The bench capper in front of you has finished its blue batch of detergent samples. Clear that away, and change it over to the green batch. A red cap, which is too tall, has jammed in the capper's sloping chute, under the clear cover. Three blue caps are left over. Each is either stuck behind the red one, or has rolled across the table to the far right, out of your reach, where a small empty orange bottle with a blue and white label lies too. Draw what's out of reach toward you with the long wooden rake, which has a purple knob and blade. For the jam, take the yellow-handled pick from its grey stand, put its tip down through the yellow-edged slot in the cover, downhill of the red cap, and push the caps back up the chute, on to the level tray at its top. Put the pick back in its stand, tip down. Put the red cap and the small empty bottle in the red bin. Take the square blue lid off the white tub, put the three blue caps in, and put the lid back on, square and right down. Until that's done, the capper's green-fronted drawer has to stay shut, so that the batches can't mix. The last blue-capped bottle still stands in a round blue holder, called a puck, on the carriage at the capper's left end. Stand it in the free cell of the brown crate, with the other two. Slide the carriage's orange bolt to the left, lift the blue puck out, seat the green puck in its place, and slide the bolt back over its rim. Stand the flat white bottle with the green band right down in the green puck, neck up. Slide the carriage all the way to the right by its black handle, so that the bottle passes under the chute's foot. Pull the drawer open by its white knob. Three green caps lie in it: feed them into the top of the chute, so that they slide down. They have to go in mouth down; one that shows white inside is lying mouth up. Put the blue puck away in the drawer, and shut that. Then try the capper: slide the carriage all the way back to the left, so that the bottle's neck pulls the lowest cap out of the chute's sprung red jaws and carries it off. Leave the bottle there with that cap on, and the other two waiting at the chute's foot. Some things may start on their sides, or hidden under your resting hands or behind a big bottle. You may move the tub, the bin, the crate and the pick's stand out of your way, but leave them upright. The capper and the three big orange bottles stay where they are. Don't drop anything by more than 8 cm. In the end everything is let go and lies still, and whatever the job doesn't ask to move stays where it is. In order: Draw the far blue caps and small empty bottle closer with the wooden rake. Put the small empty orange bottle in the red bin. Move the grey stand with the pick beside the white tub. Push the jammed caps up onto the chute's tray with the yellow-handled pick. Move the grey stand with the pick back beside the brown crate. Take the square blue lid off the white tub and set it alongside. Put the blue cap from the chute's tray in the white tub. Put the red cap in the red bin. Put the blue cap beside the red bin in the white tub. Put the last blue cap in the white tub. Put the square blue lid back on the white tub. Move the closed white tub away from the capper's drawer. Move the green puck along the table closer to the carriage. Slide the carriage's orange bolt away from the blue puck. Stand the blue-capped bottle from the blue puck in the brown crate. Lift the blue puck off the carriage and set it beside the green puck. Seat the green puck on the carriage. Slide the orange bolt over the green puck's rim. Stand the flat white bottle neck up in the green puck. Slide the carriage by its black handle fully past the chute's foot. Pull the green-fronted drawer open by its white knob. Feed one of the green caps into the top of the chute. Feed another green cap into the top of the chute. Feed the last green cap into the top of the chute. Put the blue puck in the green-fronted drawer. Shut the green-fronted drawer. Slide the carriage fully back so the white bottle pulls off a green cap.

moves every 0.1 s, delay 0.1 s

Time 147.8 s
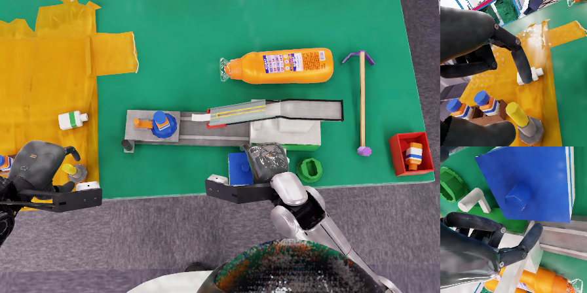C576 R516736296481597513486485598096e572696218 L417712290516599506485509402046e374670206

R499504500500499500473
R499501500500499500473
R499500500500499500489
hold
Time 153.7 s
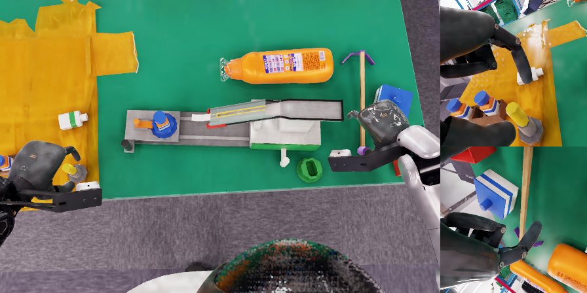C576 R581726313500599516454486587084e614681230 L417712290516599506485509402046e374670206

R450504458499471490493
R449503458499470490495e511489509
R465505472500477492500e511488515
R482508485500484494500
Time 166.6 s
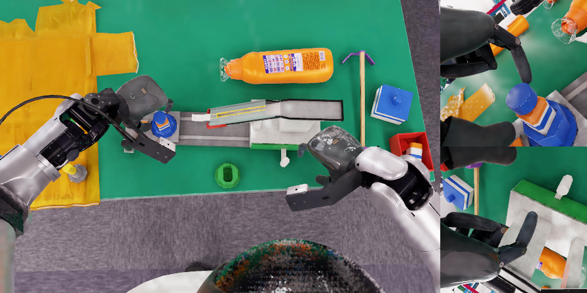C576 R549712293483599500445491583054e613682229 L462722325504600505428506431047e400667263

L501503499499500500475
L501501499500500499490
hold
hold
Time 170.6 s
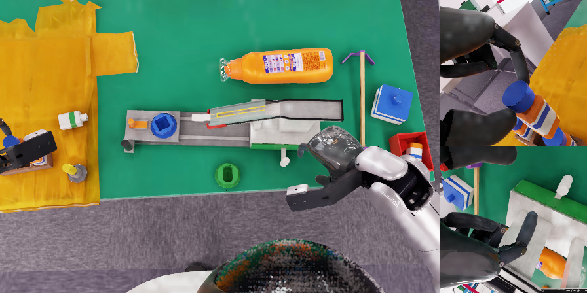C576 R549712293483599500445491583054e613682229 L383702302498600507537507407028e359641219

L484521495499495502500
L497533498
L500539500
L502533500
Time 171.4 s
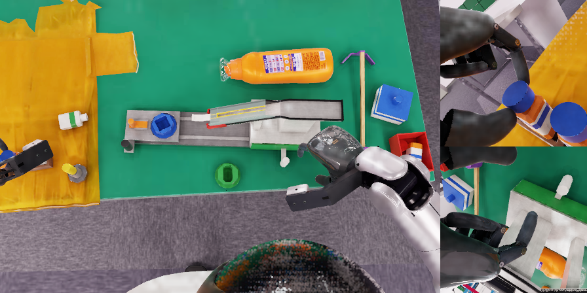C576 R549712293483599500445491583054e613682229 L376720299496600505545506411028e362650217

L500499502
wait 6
L500502500
L500504501
L500504501500501499500
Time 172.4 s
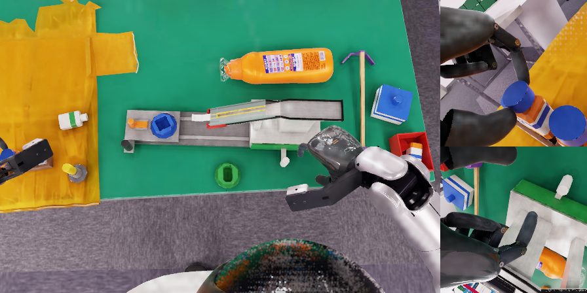C576 R549712293483599500445491583054e613682229 L375720300496600506545507411028e362650218

L499503500
L499503500
L500504500
L500504500
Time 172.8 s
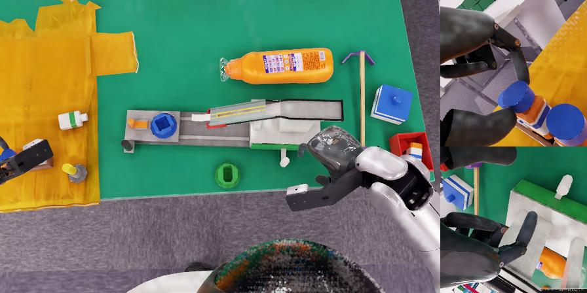C576 R549712293483599500445491583054e613682229 L375721300497600506544507410028e362651218

L500503499
L500504499
L500505500
L500505500
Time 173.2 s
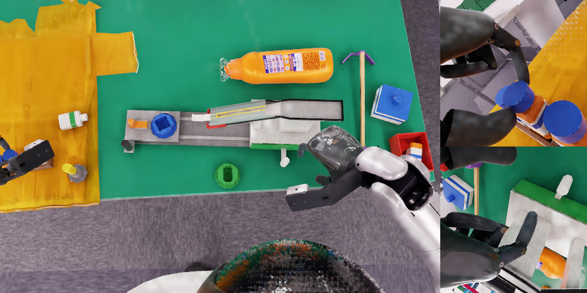C576 R549712293483599500445491583054e613682229 L375723300497600506544507410028e363652218

L500504500
L500505499
L500505500e504509497
L500505500e504509497
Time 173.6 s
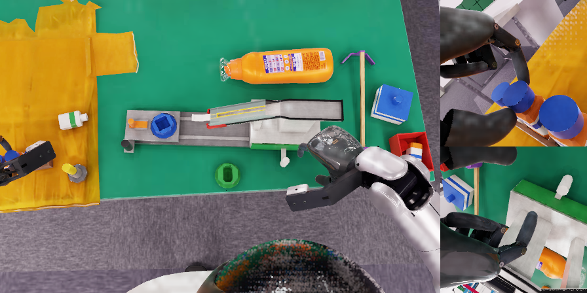C576 R549712293483599500445491583054e613682229 L375725300496600506544507410028e364654218

L500506499
L499505499
L499505499
L500505499
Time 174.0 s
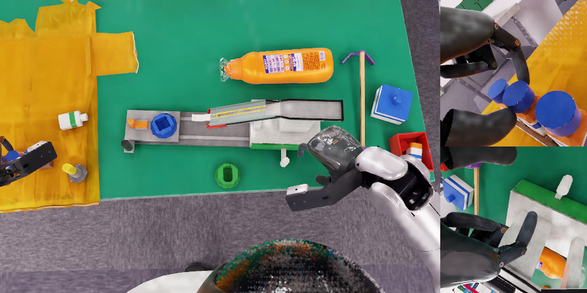C576 R549712293483599500445491583054e613682229 L375726300497600506544507410028e365656217

L501505500
L500503500
L500502499
L500500500
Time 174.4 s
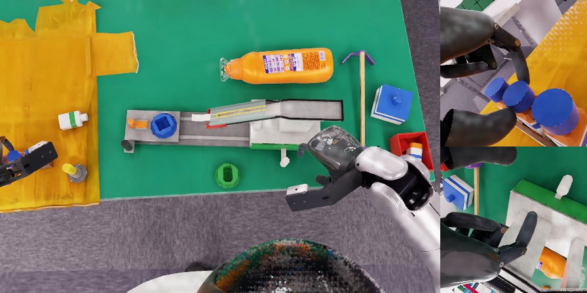C576 R549712293483599500445491583054e613682229 L375727301497600507544507410028e365657217

hold
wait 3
L500500500500500500514
L500499500501500500514
L500498500501500500506
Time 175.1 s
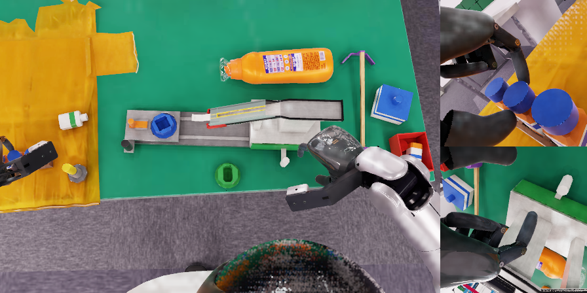C576 R549712293483599500445491583054e613682229 L375727301497600506544507410032e365657217

L500497499
L499484499
L499473499
L525477506500507501507
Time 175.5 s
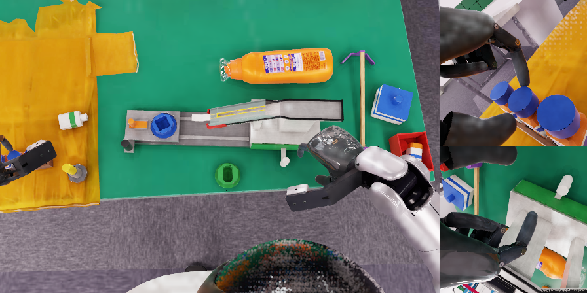C576 R549712293483599500445491583054e613682229 L376723301497600507544507411034e364655218

L553487510499513501507
L567489514500515499510
L567488516501515498508e519530516
L567490516501515498509e525533519
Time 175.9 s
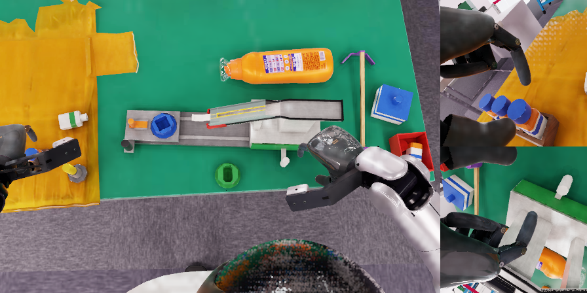C576 R549712293483599500445491583054e613682229 L396718305496600505527506404042e367658222

L567492516501515498508
L567498515500515499510
L567502515500515499508
L567507515500515499509e541528526
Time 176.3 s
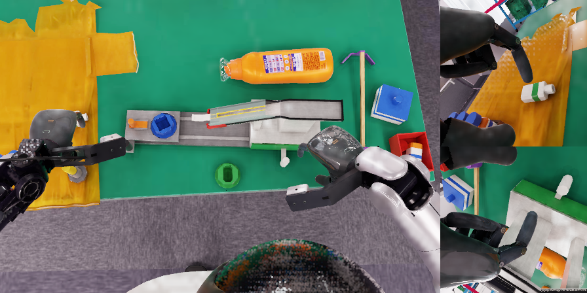C576 R549712293483599500445491583054e613682229 L422717311498600505506505400052e378670232

L566510515500515499507e545526525
L567513514500515498510
L566513514500515499508
L551509511500511499507
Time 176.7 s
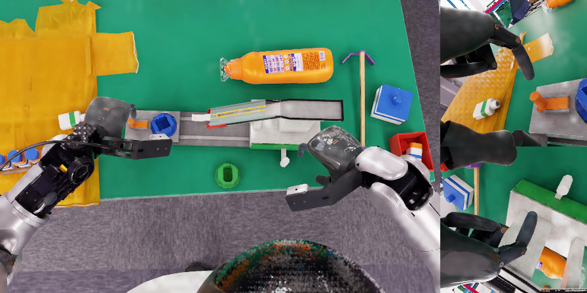C576 R549712293483599500445491583054e613682229 L449722318500600504484504401061e393678243

L537505508500508499505
L517503504500504499500
L507500502e507503500
Le503503497
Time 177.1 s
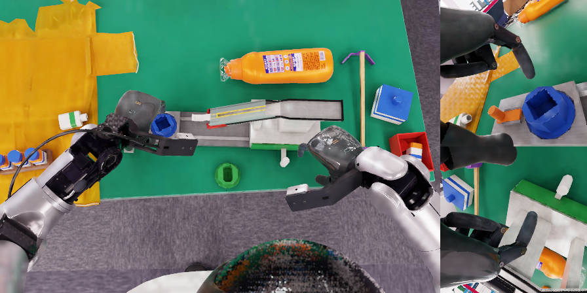C576 R549712293483599500445491583054e613682229 L461724321501600504474505404064e402679250

hold
hold
hold
L501513505500501500500
L503525511
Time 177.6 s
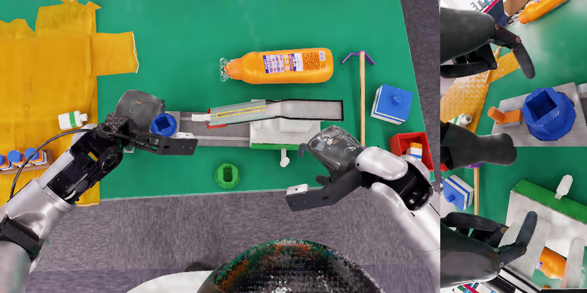C576 R549712293483599500445491583054e613682229 L461725322501600504474505404064e404680250

L503524508
L503517503
L501512501
L501508500
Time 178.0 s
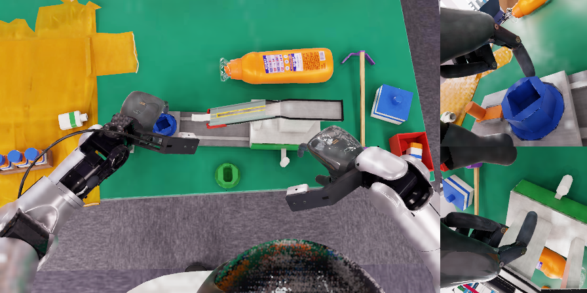C576 R549712293483599500445491583054e613682229 L461734324501600504474505404064e407681251

L501504500500501500476
L501501500500501500476
L501500500500501500490
hold
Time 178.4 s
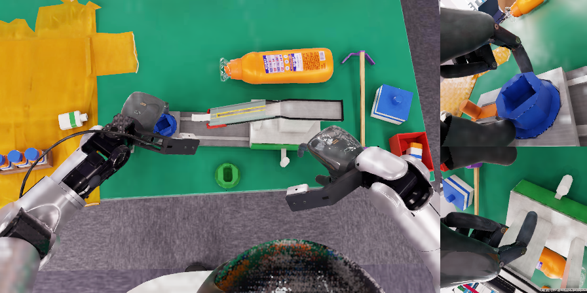C576 R549712293483599500445491583054e613682229 L462735324502600504473505404047e408681252

hold
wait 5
L500497500499500500500
L499494500497500500500
L499488500
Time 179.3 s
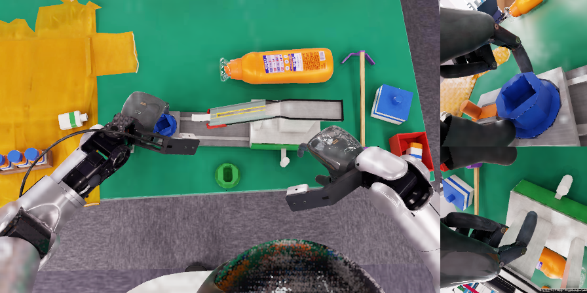C576 R549712293483599500445491583054e613682229 L462735324501600503472503404047e408680252

L499484500
L504481480501507500500
L510481457501516500500
L516491448500520500500
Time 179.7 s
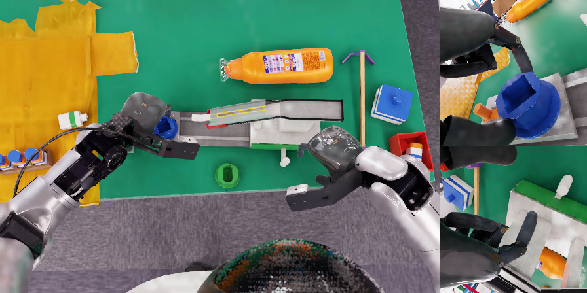C576 R549712293483599500445491583054e613682229 L464728318502600501464502407047e404680251

L519497452500520500500
L527507459501520500500
L534517464501520500500
L535524471500517500500
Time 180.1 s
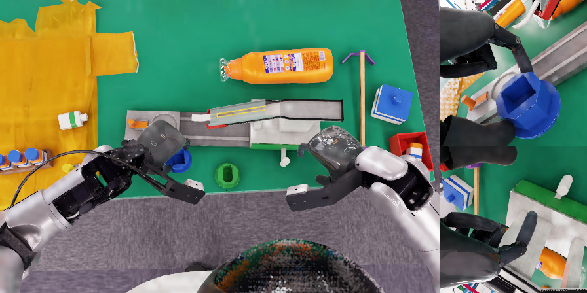C576 R549712293483599500445491583054e613682229 L475729299501600501438502422047e401680247

L531527479500514500500
L517520491501507500500
L505512499
L500507503
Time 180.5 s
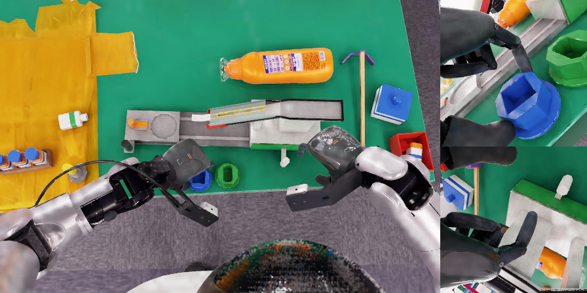C576 R549712293483599500445491583054e613682229 L485739291501600501426501433047e408683249

L500505501
L501502501
hold
hold
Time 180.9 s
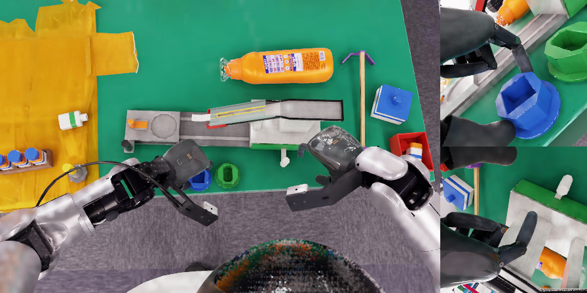C576 R549712293483599500445491583054e613682229 L485741292501600501426501433047e408683248

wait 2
L500499501500500499516
L500499501500500500516
L499498501500500500515
L499497501500500500511
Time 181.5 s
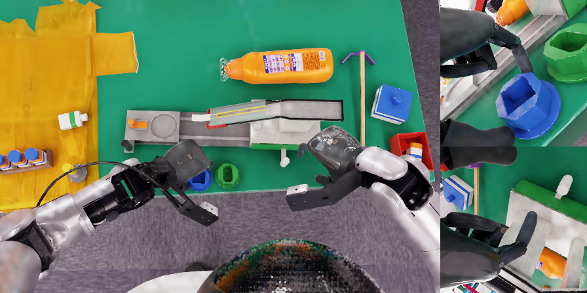C576 R549712293483599500445491583054e613682229 L485741291502600501426502433057e408683248

L499479501500500500506
L499461501
L522470502502496499500
L544489499503492498500
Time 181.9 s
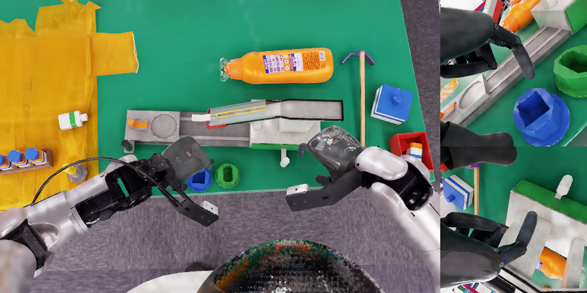C576 R549712293483599500445491583054e613682229 L486732292501600501427502432062e408682249

L545496493501494498505
L531498494500496499505
L515499498
L505500498
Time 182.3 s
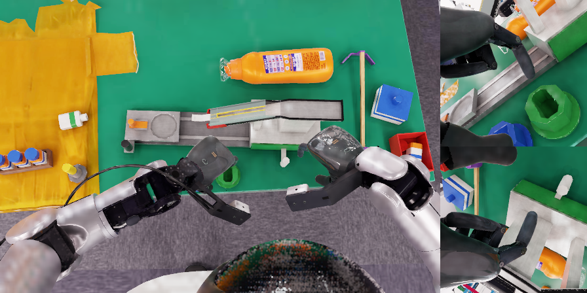C576 R549712293483599500445491583054e613682229 L500730291503600504433505426065e419685249

hold
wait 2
L504513505
L508525509500502500500
L507523505
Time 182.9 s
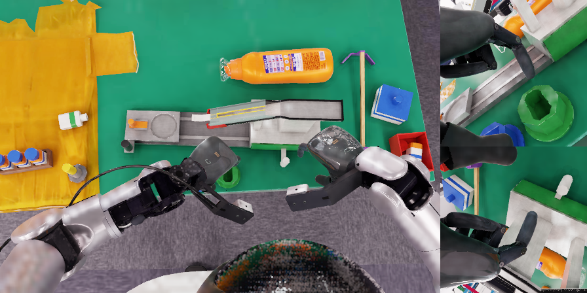C576 R549712293483599500445491583054e613682229 L502734292503600503433504426065e421685249

L502517502
L501512500
L501509499
L502504499500500500476
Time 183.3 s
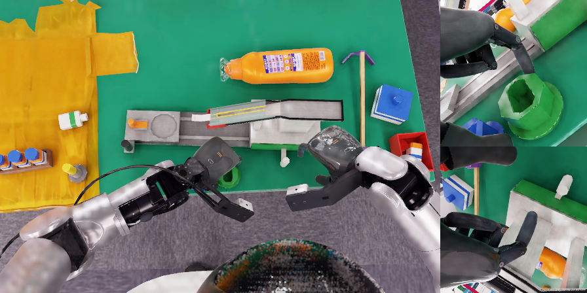C576 R549712293483599500445491583054e613682229 L503741293503600504432504427065e424685250

L501501499500500500476
L501500499500500500490
hold
hold
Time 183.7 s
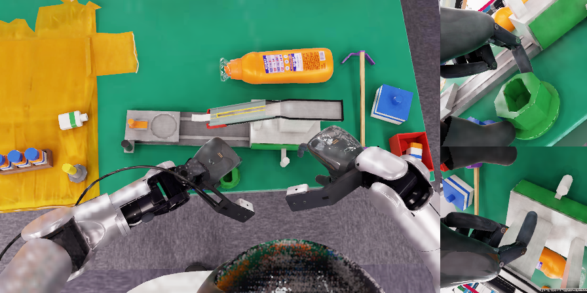C576 R549712293483599500445491583054e613682229 L503741293503600504432504427048e425686249

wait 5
L500497500501499501500
L499495501503497502500
L499489502
L499484501
L499463503
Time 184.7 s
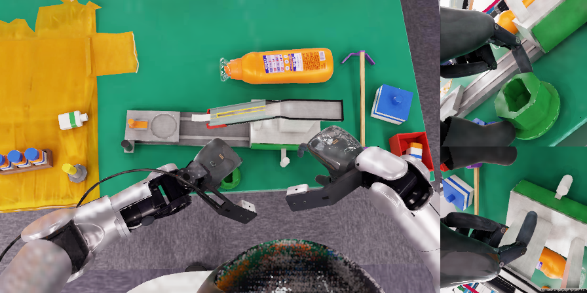C576 R549712293483599500445491583054e613682229 L503738292500600506434504425048e424686249

L499444504
L497438508
L494443510
L484455518
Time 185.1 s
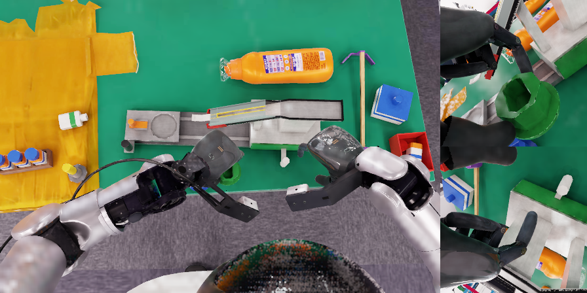C576 R549712293483599500445491583054e613682229 L502718293500600505434504425048e421684252

L476465524e486491510
L463480533e475488510
L457490538
L450496543
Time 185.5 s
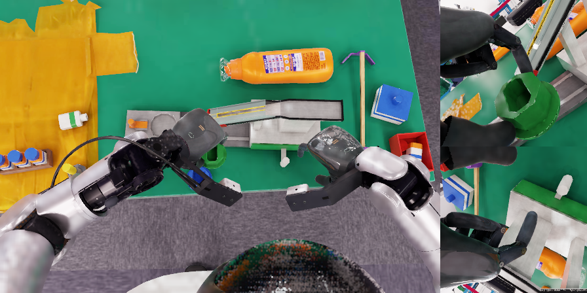C576 R549712293483599500445491583054e613682229 L491707301501600505433505426048e414679256

L449497544
L449499543
L450500542
L462514533501498500500
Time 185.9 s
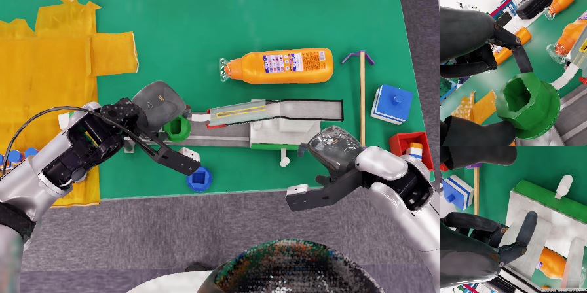C576 R549712293483599500445491583054e613682229 L471707317501600505433505426048e402672259

L472527524
L486545510
L494556504
L500546498
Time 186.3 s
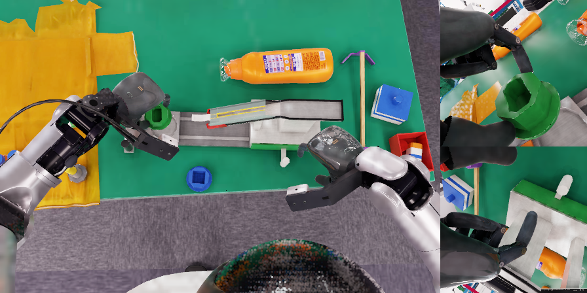C576 R549712293483599500445491583054e613682229 L461721325501600507434506425048e400670260

L500529499
L500511501
L501503500
hold
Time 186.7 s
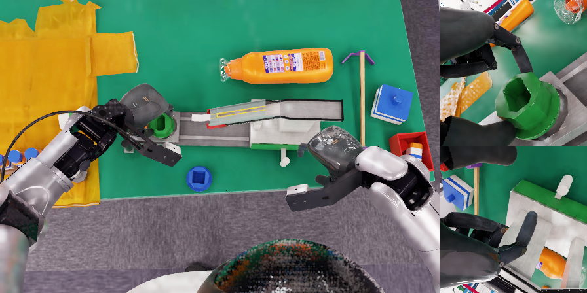C576 R549712293483599500445491583054e613682229 L461732324501600506434505425048e405674259

hold
L500498501
L500498501
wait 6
L500502501
L500504501
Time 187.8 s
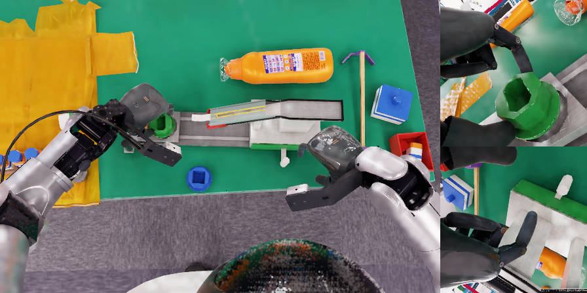C576 R549712293483599500445491583054e613682229 L461731324501600506434505425048e405674259

L501505500500502499500
L502504500
L501505500
L502504500500502500500
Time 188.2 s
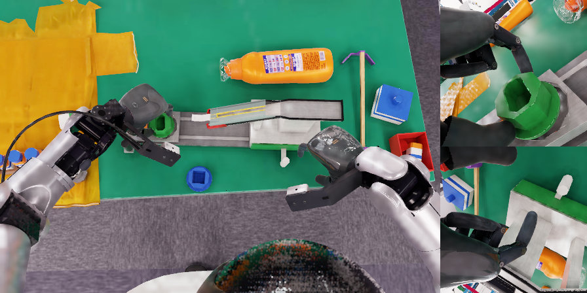C576 R549712293483599500445491583054e613682229 L461733325502600506434506425048e405674259

L502503499
L502503500
L502503499
L501503499
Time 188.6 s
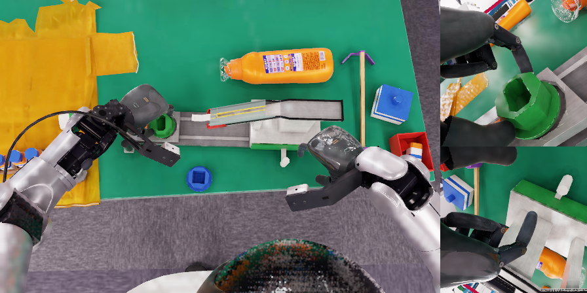C576 R549712293483599499445491583054e613682229 L461734325502600506433506426048e406674259

L501505499
L501506500
L500506499
L499503500
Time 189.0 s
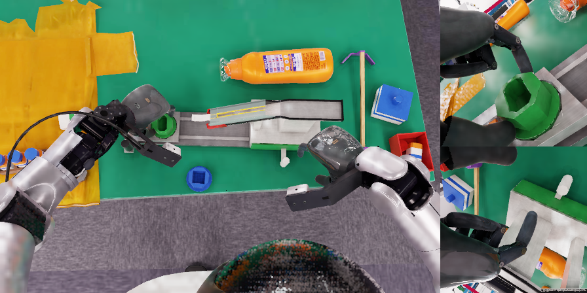C576 R549712293483599499445491583054e613682229 L462735325503600506432506427048e407674260

hold
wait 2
L499501500500500500516
L499500500500500500516
L500499499500500500509
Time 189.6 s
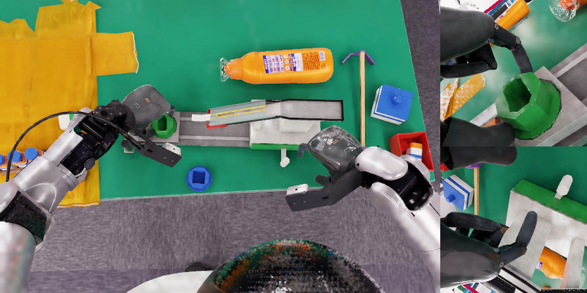C576 R549712293483599499445491583054e613682229 L461736325503600506432507427053e407674260

L500498499500500500505
L500485499
L500472499
L470475501501500498493
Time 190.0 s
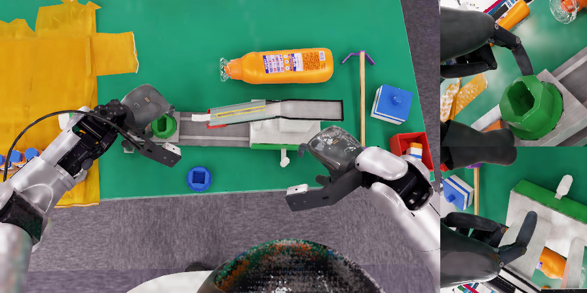C576 R549712293483599499445491583054e613682229 L461732324502600506432506427057e405673259

L440483502501501496493
L440494497500500498492
L460498493501500498495
L483500493
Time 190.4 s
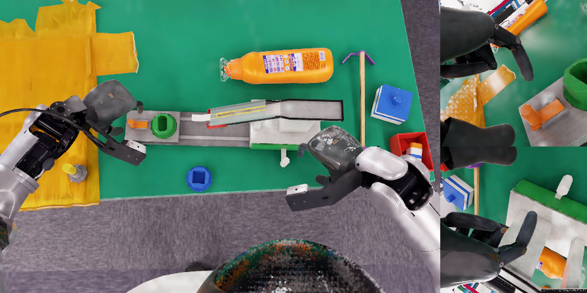C576 R549712293483599499445491583054e613682229 L442726324505600507432509427051e392669255

L494501497
L503499499
L502499499e499497502
L502499499
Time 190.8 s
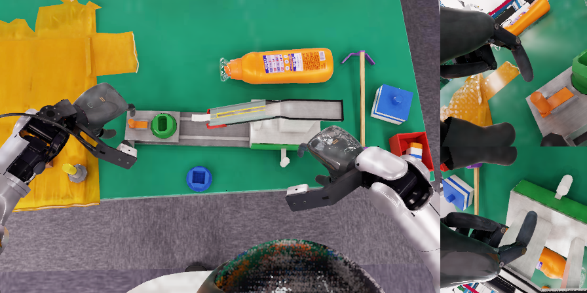C576 R549712293483599499445491583054e613682229 L439726322506600507432510427050e390669253

hold
hold
hold
hold
hold
